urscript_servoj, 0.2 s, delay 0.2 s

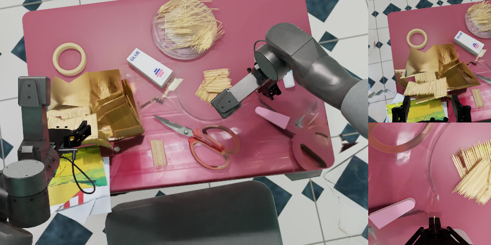R joints 42 27 -79 -54 -28 3 57, 410 -202 14, 0 0 -100, 90 44 0, 0. L joints 18 31 13 -123 -52 59 32, 356 221 195, 53 -12 -84, -17 -99 3, 70. Camera 143 22 1164, 18 -3 -98, -17 -99 0
servoj([0.7370, 0.4645, -1.3704, -0.9394, -0.4876, 0.0599, 0.9984]) # right
rq_move(254) # right
servoj([0.3100, 0.5374, 0.2252, -2.1426, -0.9021, 1.0367, 0.5518]) # left
rq_move(0) # left

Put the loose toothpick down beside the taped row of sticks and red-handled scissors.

servoj([0.7405, 0.4845, -1.3677, -1.0522, -0.4930, 0.1374, 1.0455]) # right
rq_move(255) # right
